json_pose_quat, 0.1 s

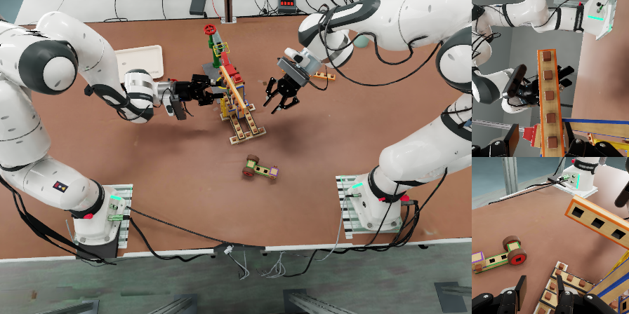R 296 -140 187, -47 64 -61, 76 64 9, 40. L 362 43 223, -6 -100 7, -14 -6 -99, 58. Camera -257 11 1030, 39 -1 -92, -5 -100 -1
{"right": {"position": [0.296, -0.140, 0.187], "rotation": [0.382, -0.359, -0.822, -0.224], "gripper": 0.040}, "left": {"position": [0.362, 0.043, 0.223], "rotation": [0.074, 0.026, -0.681, 0.728], "gripper": 0.058}}

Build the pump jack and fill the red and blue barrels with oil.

{"right": {"position": [0.254, -0.155, 0.167], "rotation": [0.329, -0.322, -0.868, -0.187], "gripper": 0.039}, "left": {"position": [0.323, 0.037, 0.228], "rotation": [0.118, -0.003, -0.677, 0.726], "gripper": 0.057}}
